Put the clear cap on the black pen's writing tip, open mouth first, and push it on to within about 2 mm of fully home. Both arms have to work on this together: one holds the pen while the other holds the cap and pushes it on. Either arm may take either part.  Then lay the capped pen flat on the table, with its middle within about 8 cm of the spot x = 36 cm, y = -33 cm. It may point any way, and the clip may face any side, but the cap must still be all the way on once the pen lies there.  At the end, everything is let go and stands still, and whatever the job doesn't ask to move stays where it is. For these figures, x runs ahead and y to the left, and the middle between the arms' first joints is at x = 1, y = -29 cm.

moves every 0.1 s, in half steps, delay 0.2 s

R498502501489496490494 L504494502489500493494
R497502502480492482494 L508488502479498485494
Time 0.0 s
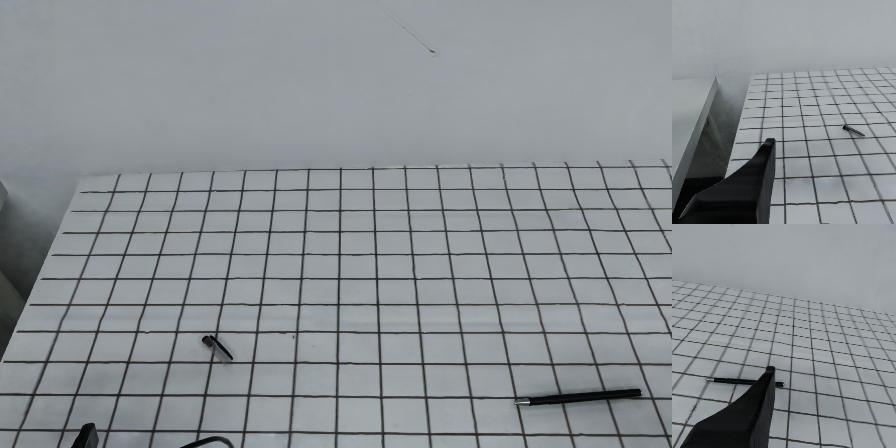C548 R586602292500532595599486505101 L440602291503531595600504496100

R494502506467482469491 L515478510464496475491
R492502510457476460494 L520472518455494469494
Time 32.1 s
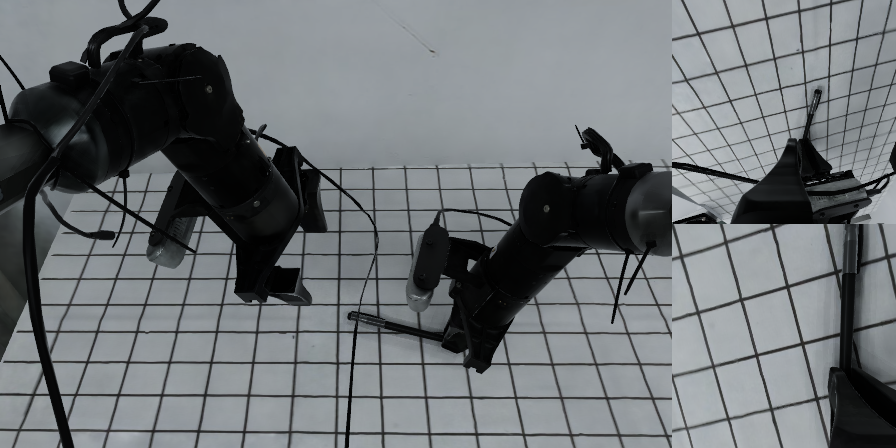C548 R531639329470596502528507596007 L493605331532594511518482597070

R506508494
R506508494
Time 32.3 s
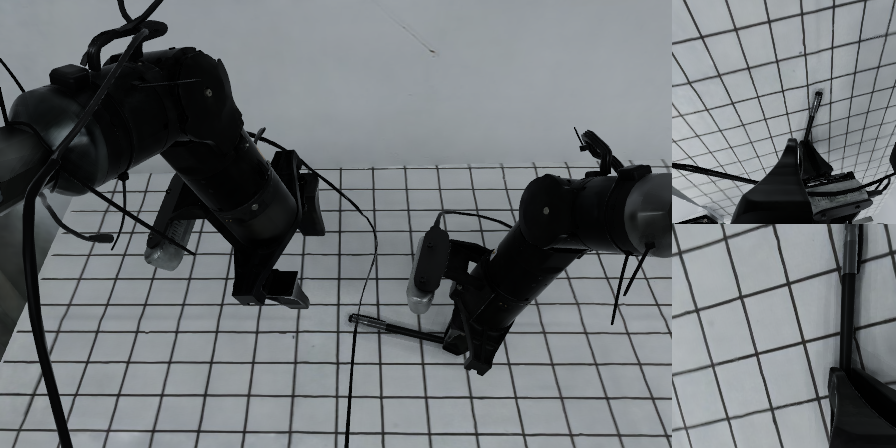C548 R531639329471596501528507596007 L492605331532594511519482597070

R504506495
R504506495
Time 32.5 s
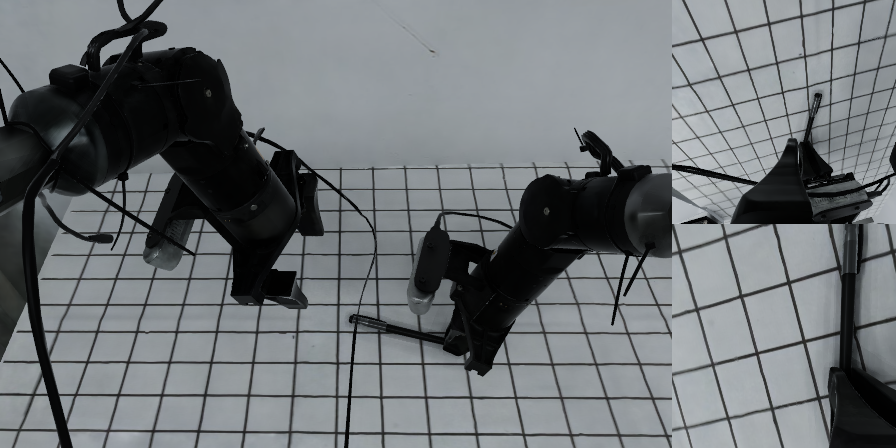C548 R531640328471596501528507596007 L492605331532594512519482597070

R504506495
R504506495
R504506495
R505506497
R503504498
R503504498
R503504498
R503504498
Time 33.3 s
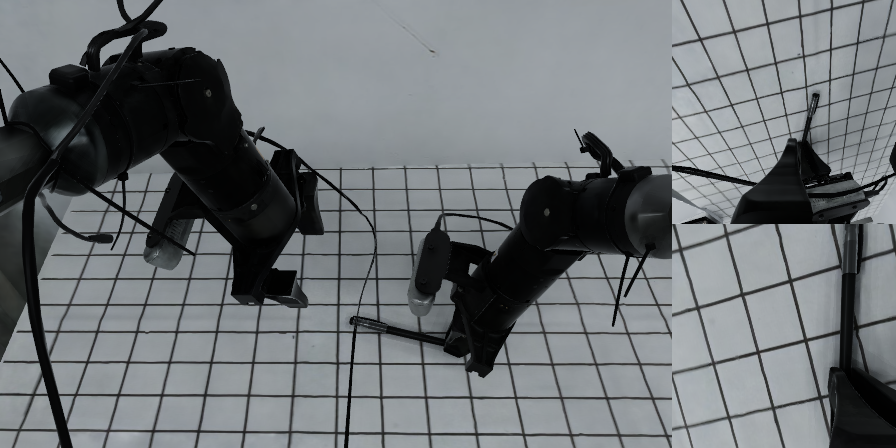C548 R531640328471596501528508596007 L492605331532594512519482597070

R503504498
R503504498
R503504498
R503504498
R502504499
R502504499
R502504499
R502502499499500498524
R502502499499500498524
R502504499499500498517
R502504499
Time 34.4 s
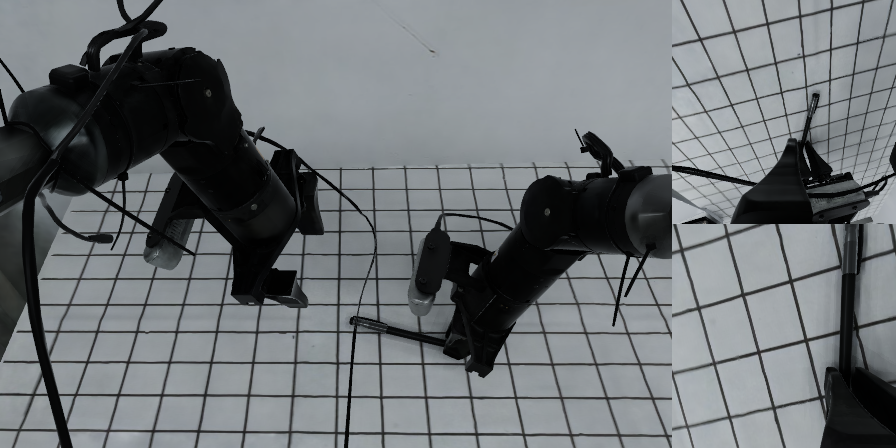C548 R531639328471596501528508596027 L492605331532594512519482597070

R502504499
R502504499
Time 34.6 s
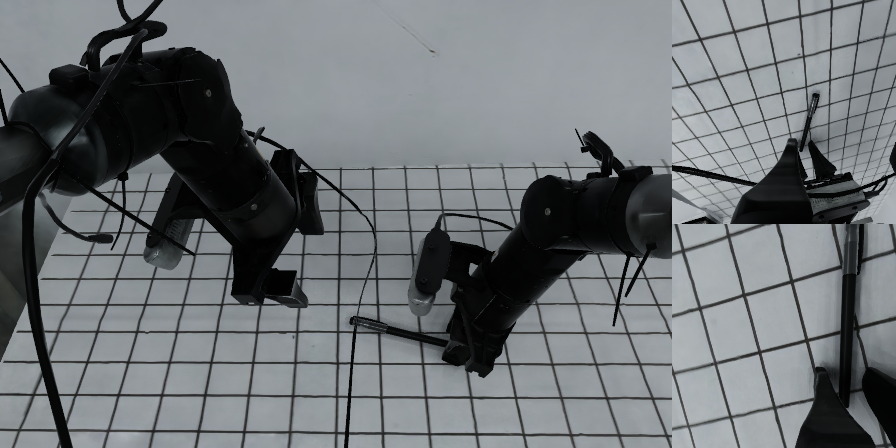C548 R531639328471596501528508596029 L492605331532594512519482597070

R502504499
R505478501499500498522
R510452501502502499522
